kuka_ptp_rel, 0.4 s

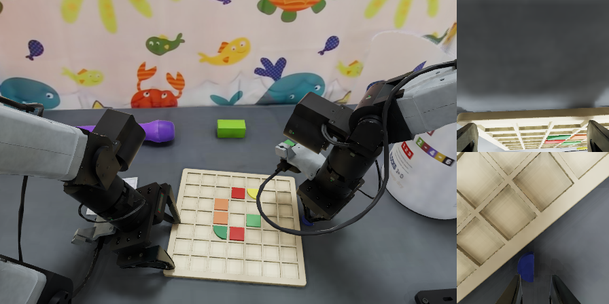R joints 51 93 50 -40 2 12, 183 -92 30, 10 7 -99, 63 -78 0, 21. L joints -22 73 23 -29 31 -108, 145 159 21, -3 -53 -85, 99 -12 4, 80. Camera -151 123 521, 70 -11 -70, -9 -99 6

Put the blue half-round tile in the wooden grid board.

R: PTP_REL {A1 0.01, A2 -0.04, A3 0.10, A4 -0.06, A5 0.06, A6 0.25}
R: GRIP(20.0)
L: PTP_REL {A1 0.06, A2 -0.01, A3 0.00, A4 -0.03, A5 0.02, A6 0.06}
L: GRIP(80.4)
